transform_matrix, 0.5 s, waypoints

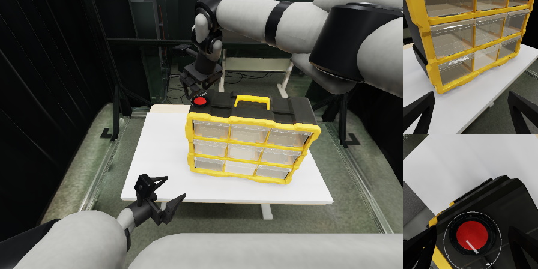R 596 72 350, 16 24 -96, 76 -65 -3, 75. L 356 140 180, 70 -70 -17, -71 -71 1, 78. Camera 64 58 704, 70 0 -72, 0 -100 0
right matrix: 0.633 0.757 0.162 0.596 0.719 -0.653 0.238 0.072 0.286 -0.034 -0.958 0.350; gripper: 0.075
left matrix: 0.126 -0.706 0.697 0.356 -0.117 -0.709 -0.696 0.140 0.985 0.005 -0.172 0.180; gripper: 0.078

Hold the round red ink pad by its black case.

right matrix: 0.632 0.759 0.158 0.577 0.720 -0.650 0.243 0.068 0.287 -0.040 -0.957 0.396; gripper: 0.080
left matrix: 0.125 -0.706 0.697 0.356 -0.117 -0.709 -0.696 0.139 0.985 0.006 -0.171 0.180; gripper: 0.079
